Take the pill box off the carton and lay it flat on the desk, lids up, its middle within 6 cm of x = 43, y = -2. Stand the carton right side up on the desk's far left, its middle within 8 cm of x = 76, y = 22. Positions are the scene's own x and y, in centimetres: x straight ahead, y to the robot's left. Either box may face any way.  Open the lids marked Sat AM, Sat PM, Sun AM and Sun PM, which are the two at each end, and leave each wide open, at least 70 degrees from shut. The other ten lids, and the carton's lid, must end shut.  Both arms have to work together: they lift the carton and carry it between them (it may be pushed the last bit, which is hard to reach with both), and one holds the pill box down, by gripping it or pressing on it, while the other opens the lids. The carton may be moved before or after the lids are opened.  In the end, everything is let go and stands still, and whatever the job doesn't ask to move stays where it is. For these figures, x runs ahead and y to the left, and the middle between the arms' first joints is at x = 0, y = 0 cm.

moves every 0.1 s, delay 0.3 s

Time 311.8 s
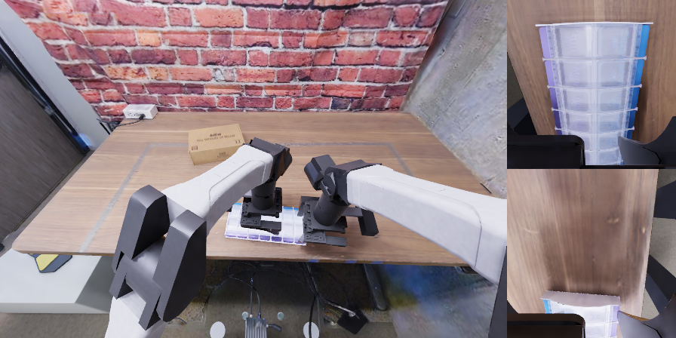C546 R528629314499599511488511401073 L513630321499600500511500599074

R503489528515502496500 L479543482489501512500
R503485528516502496500 L479543482489501512500
R503481528517502496500 L479543482489501512500
R503477528518502496500 L479543482489501512500
R503473527518502497500 L479543482489501512500
R503469527518502497500 L479543482489501512500
R502466523517502498500 L479543482489501512500
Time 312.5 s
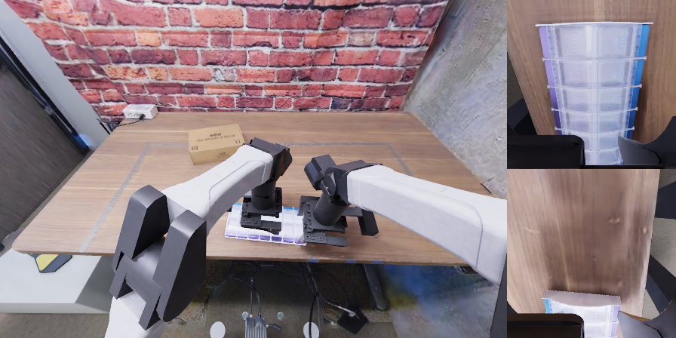C546 R528629315500599513489513401074 L513630321499600500511500599074

R501463520516502499500 L479543481489501512500
R501460520517502499500 L479543481489501512500
R500465509511501500500 L479543481489501512500
R498470498505501502500 L479543481489501512500
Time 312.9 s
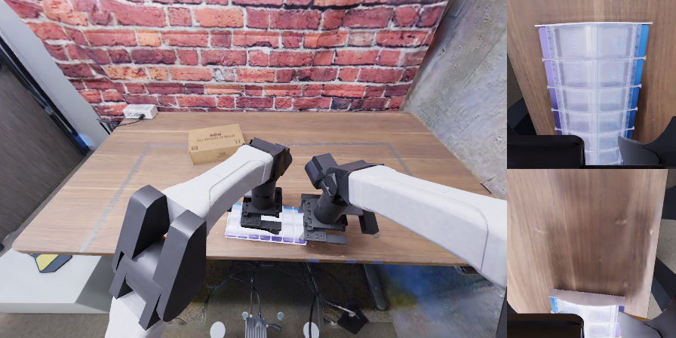C546 R529628316501599516489516402074 L513630321499600500511500599074

R497483489498501502500 L479543480489501512500
R496495479492500502500 L479543480489501512500
R497506482490500501500 L479542481489501512500
R497516487490501500500 L479542480488501513500
